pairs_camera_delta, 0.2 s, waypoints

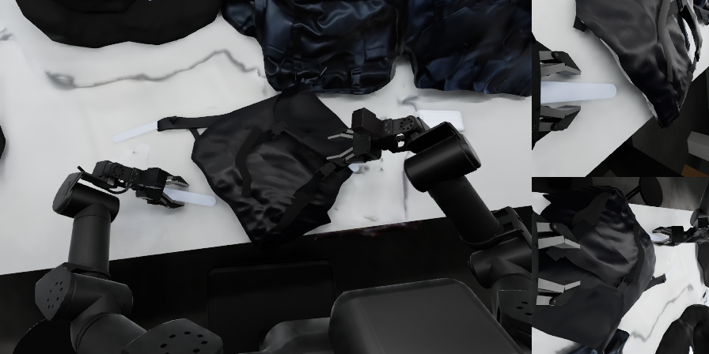R 177 -73 848, -69 11 71, 11 -96 25, 50. L -244 50 934, 64 29 71, -17 96 -24, 49. Camera 955, 10 -24 -97

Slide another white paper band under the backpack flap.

R: rotation rx=-0.1 ry=+0.1 rz=+0.1 grip=+1 | L: grip=-1
